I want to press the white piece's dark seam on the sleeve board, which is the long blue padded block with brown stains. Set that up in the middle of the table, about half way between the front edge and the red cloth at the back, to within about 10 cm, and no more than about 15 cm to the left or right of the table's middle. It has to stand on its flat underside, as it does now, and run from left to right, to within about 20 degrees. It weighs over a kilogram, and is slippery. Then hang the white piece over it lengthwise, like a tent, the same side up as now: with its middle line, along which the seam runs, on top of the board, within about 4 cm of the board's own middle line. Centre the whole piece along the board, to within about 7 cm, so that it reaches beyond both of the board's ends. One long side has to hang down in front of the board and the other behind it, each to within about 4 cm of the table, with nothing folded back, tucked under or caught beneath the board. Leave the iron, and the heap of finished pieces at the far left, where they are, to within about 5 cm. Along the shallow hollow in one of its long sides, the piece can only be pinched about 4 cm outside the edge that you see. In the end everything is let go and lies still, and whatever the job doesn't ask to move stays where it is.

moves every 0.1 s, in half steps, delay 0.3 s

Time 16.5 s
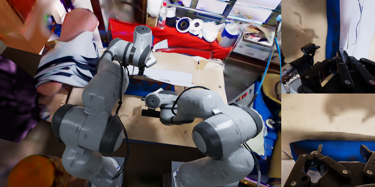C565 R529767364506590542401500514088e572629274 L508721386500600499515501599009e465627277

R536472473 L493500492
R528478476498498500500 L491506483
R539474479496496502500 L488512471
R558458470 L485514461
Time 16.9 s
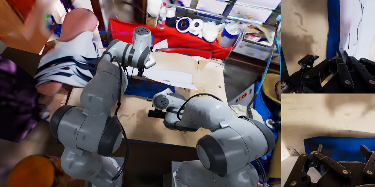C565 R538761359506590542401500514088e573625261 L507722384500600499515501599009e464627276

R534474471 L490506477
R528476474 L490512473
R541472479496498500500 L489522461
R558456470 L484528445
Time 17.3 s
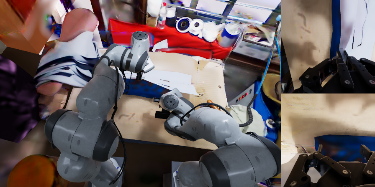C565 R546754355505591542401500512088e574624249 L504724379500600499515501599009e461625272

R530474472 L490514467
R528478476 L490518473
R538472475496498500500 L491532465
R552452466 L488544449
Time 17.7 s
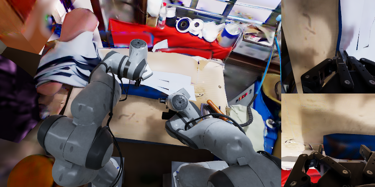C565 R554748351505591541401500511088e578624236 L502728371500600499515501599009e458624267

R528470472 L492524469
R524478474498498502500e536518449 L492522473
R534472475496498502500e542522447 L492534467
R550452466496498502500 L489550453
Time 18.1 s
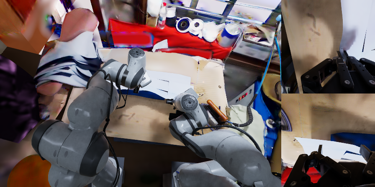C565 R562740347505592540401501510088e585627223 L501735363500600499515501599009e456624263

R528470474 L492528471
R524480476496498500500 L494526478
R532472476 L494538476
R548452467496498502500 L493558464
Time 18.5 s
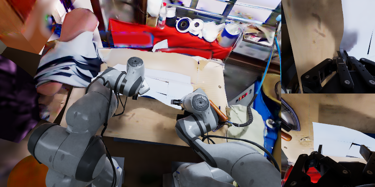C565 R570733342504592538400500510088e591632210 L499742356500600499515501599009e454623261

R528470474 L496536478
R525480478 L497536484
R532472478496498500500 L497548482
R544458471 L496564476
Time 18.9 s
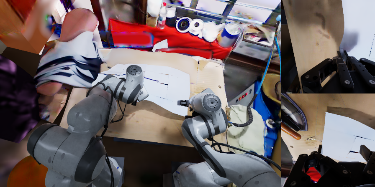C565 R577726338503593536400500509088e595639200 L498751351500600499515501599009e455624261

R530468474 L499564480
R517486483498498502500 L499562486
R511492489 L499552488
R505494492 L502554494
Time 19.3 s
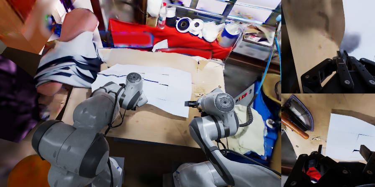C565 R585719333503594535400500508088e596644193 L497761348500600499515501599009e457624265

R496500494 L502548498
R494504498e512502501 L502550498
R494502498e512502501 L502542498
R496502498 L504530500
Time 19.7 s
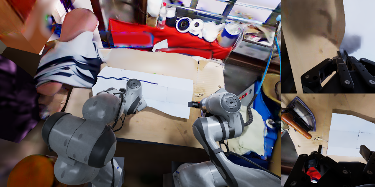C565 R587718332503594534400500508088e597647191 L497772346500600499514501599009e462625271

R498502496 L502526500
L502524500
L502518500
L500512500
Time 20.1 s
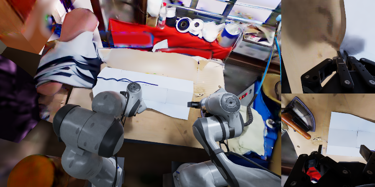C565 R586718332502594534400500508088e598647191 L497780346500600499514501599009e467627277

L500512500
L500514500
L502516500
Re512502503 L502514500
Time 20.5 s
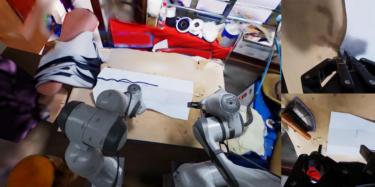C565 R586718332502594534400500508088e598647191 L497783346500600500515501599009e469629280

Re512502503 L500506500
hold
hold
hold
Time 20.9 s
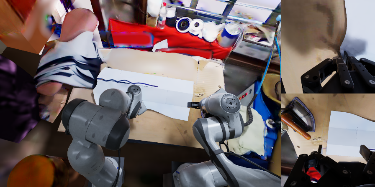C565 R586718332502594534400499508088e598647190 L497785346500600500515501599009e470630282

hold
hold
hold
L500498498500502500522
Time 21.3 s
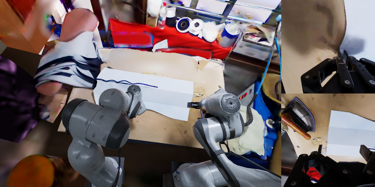C565 R586718332502594534400500508088e599648191 L497785346500600500515501599009e470630282

L500498498500502500522
L500486498500500500522
L500474500500500500512
L500446498
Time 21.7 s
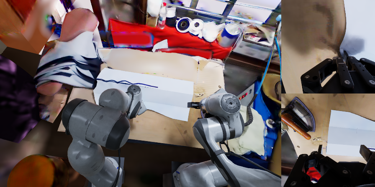C565 R586718332502594534400500508088e599648191 L497785346500600500515500599019e469629281

L498428494
L493414492500500502540
L489412493500500502540
L484408495500500502540
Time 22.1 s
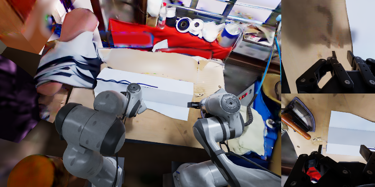C565 R586718332502594534400500508088e599648191 L498776346500600500515500599032e464627274

L480400497500500502540
L476394498500500502533
L478394498500500502524
L478400498500500500514
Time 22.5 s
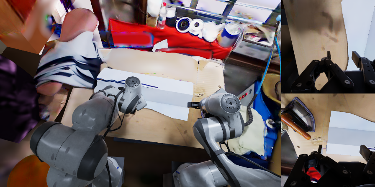C565 R586718332502594534400500508088e599648191 L495756345500600500515500599063e453624258

L478402500500500500505
L482426499
L488448499
L494482500
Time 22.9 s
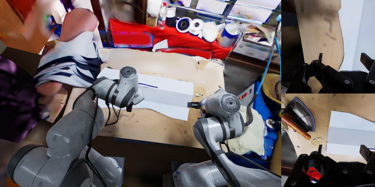C565 R586718332502594534400500508088e599647191 L491734344501600500515500599087e444625245

L496496502
L496502502
hold
hold
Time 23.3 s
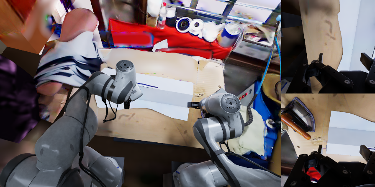C565 R586718332502594534400500508088e599647191 L490728344501600500515500599087e441626240

hold
hold
hold
hold
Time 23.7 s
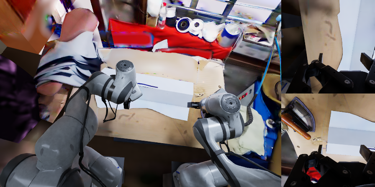C565 R586718332502594534400500508088e599647191 L490728344500600500515500599087e441626240

hold
hold
hold
hold
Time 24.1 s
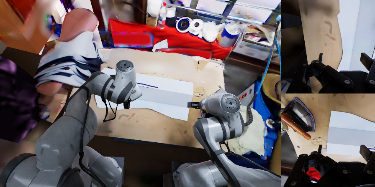C565 R586718332502594534400500508088e599647191 L490728344500600500515500599087e441626240

hold
hold
hold
hold
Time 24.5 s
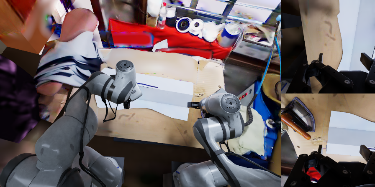C565 R586718332502594534400500508088e599647191 L490728344500600500515500599087e441626240

hold
hold
hold
hold
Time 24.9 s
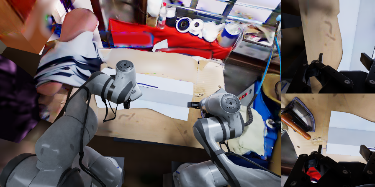C565 R586718332502594534400500508088e599647191 L490728344500600500515500599087e441626240

done
